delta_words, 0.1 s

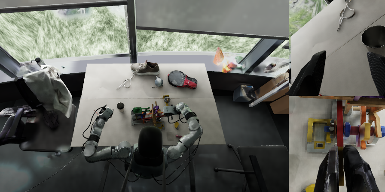R 180 1040 377, -58 81 -6, -11 -1 99, 8. L -231 998 413, 21 42 88, 78 47 -42, 53. Camera 1154, 2 89 46, 100 -2 0

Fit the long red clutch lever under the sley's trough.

R left 7 down 1 near 1 tipaway 0 close 8 L right 0 open 1
